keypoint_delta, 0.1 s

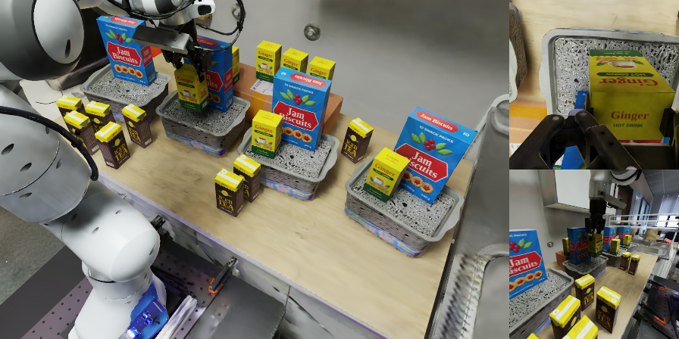R -157 543 842, 8 99 9, -91 3 42, 58. Camera 790, 2 73 68, 100 -2 0

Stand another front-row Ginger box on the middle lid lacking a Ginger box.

R477506528460502525533497492
